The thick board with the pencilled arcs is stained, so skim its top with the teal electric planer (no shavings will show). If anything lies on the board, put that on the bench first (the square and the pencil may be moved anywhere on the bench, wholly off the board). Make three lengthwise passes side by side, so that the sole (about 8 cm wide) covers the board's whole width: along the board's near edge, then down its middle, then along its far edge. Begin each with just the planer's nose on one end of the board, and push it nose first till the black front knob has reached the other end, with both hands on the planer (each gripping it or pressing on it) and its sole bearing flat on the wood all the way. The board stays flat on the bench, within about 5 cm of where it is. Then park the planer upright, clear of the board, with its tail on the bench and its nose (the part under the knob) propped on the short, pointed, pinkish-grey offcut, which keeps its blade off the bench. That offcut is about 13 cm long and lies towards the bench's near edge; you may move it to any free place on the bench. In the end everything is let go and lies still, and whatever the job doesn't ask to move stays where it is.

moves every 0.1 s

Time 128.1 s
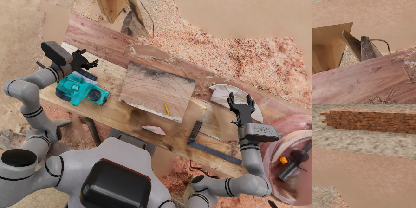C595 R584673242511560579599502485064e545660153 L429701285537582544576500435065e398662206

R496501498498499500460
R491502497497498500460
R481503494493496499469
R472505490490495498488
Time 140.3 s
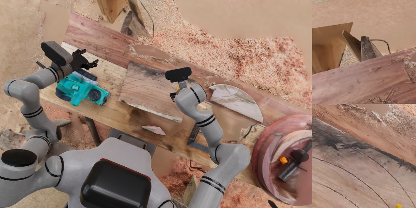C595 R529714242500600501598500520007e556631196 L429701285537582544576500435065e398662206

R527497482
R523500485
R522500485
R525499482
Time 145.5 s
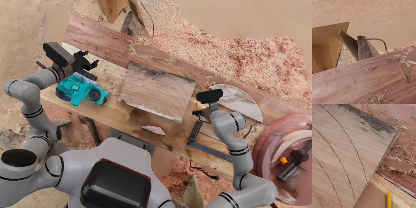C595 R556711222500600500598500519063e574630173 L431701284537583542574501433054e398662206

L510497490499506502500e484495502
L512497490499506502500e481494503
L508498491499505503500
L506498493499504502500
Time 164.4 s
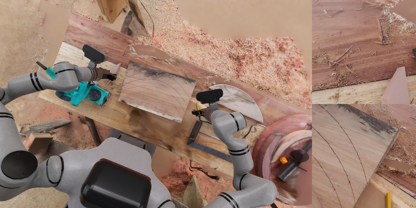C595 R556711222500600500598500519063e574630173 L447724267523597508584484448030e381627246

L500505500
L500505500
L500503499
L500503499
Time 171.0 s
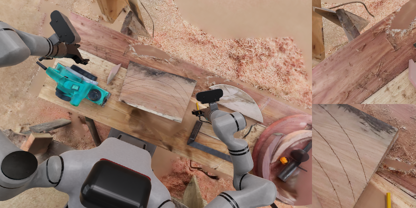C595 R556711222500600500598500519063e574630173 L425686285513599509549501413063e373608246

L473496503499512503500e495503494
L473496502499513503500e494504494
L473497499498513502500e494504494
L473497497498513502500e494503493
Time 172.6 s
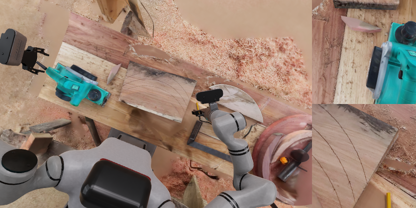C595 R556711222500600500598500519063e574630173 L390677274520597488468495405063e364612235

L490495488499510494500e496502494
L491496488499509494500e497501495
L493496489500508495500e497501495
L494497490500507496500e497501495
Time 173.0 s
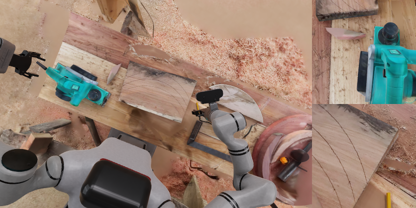C595 R556711222500600500598500519063e574630173 L386676270525596485455497411063e363613233

L496497491499506496500e498501497
L497497492500505496500e499501498
L497498494500504497500e498501497
L498500495500503498500e499500498
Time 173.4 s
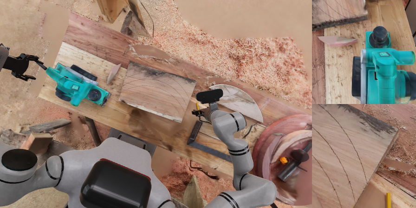C595 R556711222500600500598500519063e574630173 L385674267528594483449500414063e362613232

L499500498e500500499
Le500500500
hold
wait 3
R496498500501499501500
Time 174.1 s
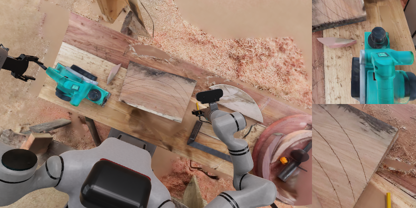C595 R556711222499600501598500520063e574630172 L385674267529594482448500415063e362613232

R491496501502498501500
R479490503504494503500
R470486504505491505500
R479490502504494503500
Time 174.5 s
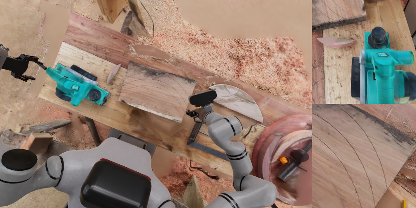C595 R547707224495600506596503528063e574630172 L385674267529594482448500415063e362613232

R479491502504495503500
R473488503505493504500
R466485504505491505500
R465487504505491505500
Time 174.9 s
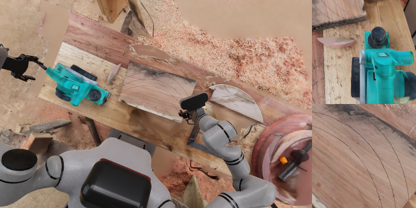C595 R536702225489599511592506538063e573630172 L385674267529594482448500415063e362613232

R464488504506490506500
R463489504506491506500
R463491504506491505500e491511506
R462492505506491505500e489512508
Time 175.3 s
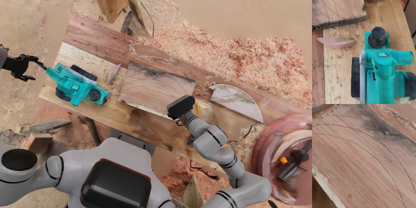C595 R522698226480596517586509550063e571633174 L385674267529594482448500415063e362613232

R462492505505491505500
R477495503503495503500
R476497503503495503500
R470498503504493503500
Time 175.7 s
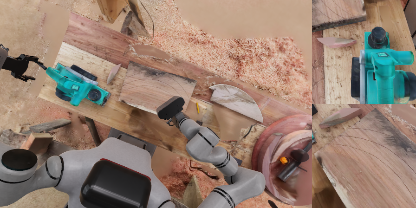C595 R511697228474594520581510558063e568636176 L385674267529594482448500415063e362613232

R460497503505491505500
R476498502503495503500
R476499503503495503500
R469499504505493503500
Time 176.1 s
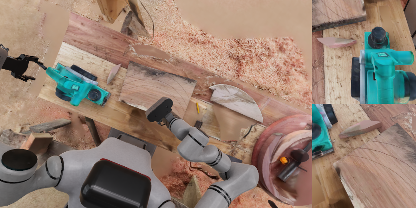C595 R500696229468592523575510565063e564638179 L385674267529594482448500415063e362613232

R461499503505491504500
R476499502503495503500
R476499502503495503500e487510503
R470500503504494503500e483512505
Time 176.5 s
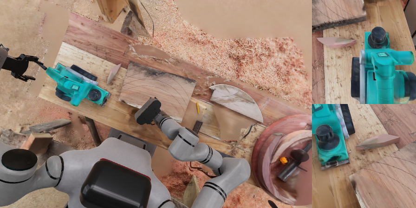C595 R488696231462589525568509572063e560642182 L385674267529594482448500415063e362613232

R461500502504492505500
R476500502503495503500
R476500502503495503500
R469500503504493503500
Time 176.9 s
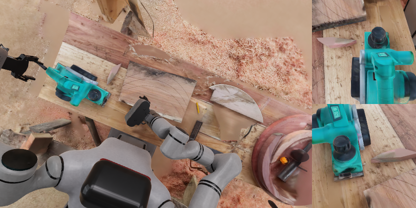C595 R477696232455586526562509578063e555645184 L385674267529594482448500415063e362613232

R461499503505492504500
R476499502503495503500
R476499502503495503500
R469500503504494503500
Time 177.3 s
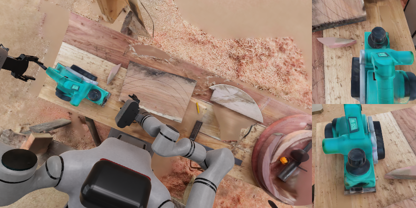C595 R466696233450582526555507584063e550646186 L385674267529594482448500415063e362613232

R461499502504492504500
R476500502503495503500e494496510
R476500502503495503500e496494510
R472500503504494503500
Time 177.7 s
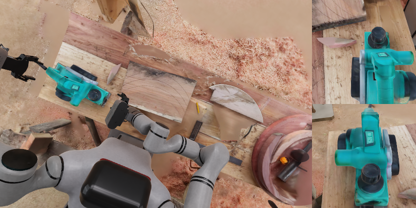C595 R454696235444579526547505588063e546646190 L385674267529594482448500415063e362613232

R466499502504493504500
R476499501503495503500
R481500501502496502500e496491512
R482500501502496501500e497488514
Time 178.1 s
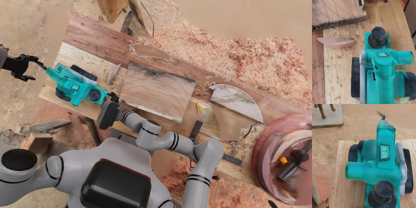C595 R444695235439575525541503591063e541645193 L385674267529594482448500415063e362613232

R485500502502496501500
R487500501502497502500
R489500500
R491500500501498501500e499490510
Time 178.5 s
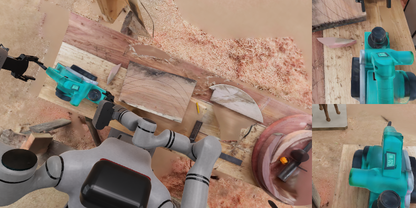C595 R439695236437573524537502593063e540644196 L385674267529594482448500415063e362613232

R494500500e502486512
R496500501
R495500502501499500500
R493501500
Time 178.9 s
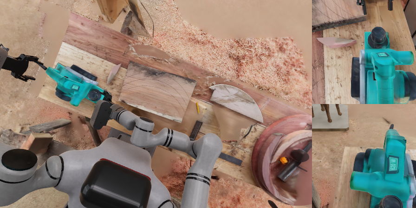C595 R437695236436573524536501593063e540640199 L385674267529594482448500415063e362613232

R493501500501498501500e499491507
R495500499e501491507
hold
hold
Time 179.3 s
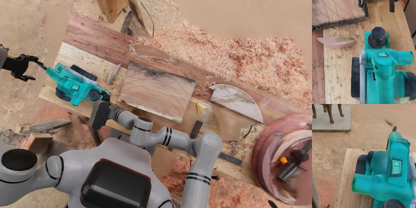C595 R436695236435572524535500594063e539639200 L385674267529594482448500415063e362613232

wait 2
R499502501 L501503499500500501500
R497504501 L501506499501500502500
R494507502 L501511498503500504500
R492509502e493494507 L501514498503499506500e492498486
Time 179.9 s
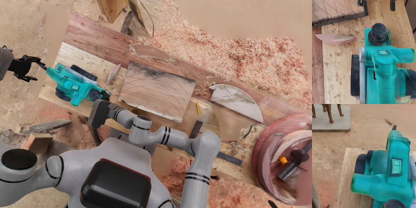C595 R434697237435572524535501594063e538639201 L386678266525596485448500415063e361615230

R492510503e493492508 L501516498503499506500e492496486
R495505503 L500508499503500503500
R495505503 L500508498502500503500
R492508501 L502512498503499505500
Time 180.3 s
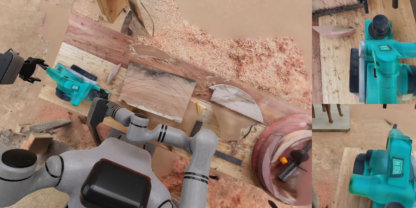C595 R432700238435572524535500594064e536637203 L386682266519598489449500414063e359614226

R491510502e490495506 L502515498503500506500
R493506501e493491508 L501511498502500504500
R494504502 L501511499502500503500e498501494
R495506503 L501513499503500504500e498502494
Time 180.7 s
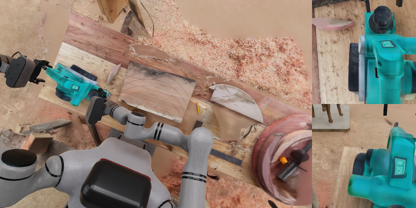C595 R430703239435572524535500594064e533635205 L387687265513599492448500414063e359616224

R494507501 L500513498503500504500
R494506500 L501512498502500503500
R494505500e493492507 L501511498
R495504500e493489508 L501510499501500502500
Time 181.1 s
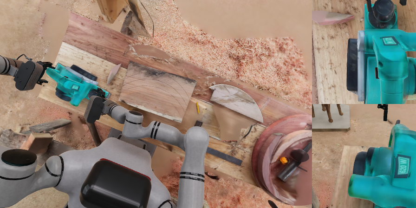C595 R427705240435572524535501594064e531635206 L387691265509599495448500414063e358618222

R496503502 L501510499
R497504502 L501509500
R497504500 L501507500
R497502499 L501505500
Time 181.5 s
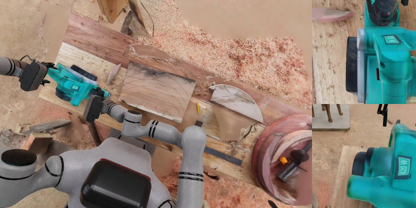C595 R427707240435572524535500594064e529633207 L387694265508600495448500414063e359620222

R497502500e495491506 L500505499
R497503500e494490507 L500506499
R498502502 L500506499
R498502502 L501505500
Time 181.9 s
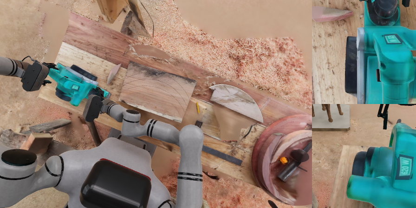C595 R426707241435572524535500594064e528631208 L387696264508600495448500414063e359621221

R497503500 L500505500
R497503499 L500505500
R497503499e495495503 L500505500
R498502500e495494504 L500504500500499501500
